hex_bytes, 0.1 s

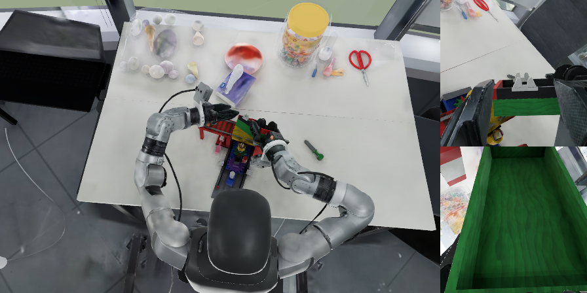R 137 774 392, -23 38 90, -86 -51 -1, 69. L 46 760 436, 91 25 32, 40 -60 -69, 50. Camera 993, 2 92 39, 100 -2 0

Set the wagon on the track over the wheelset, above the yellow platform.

8018067FF80080080061280080080080080080066C
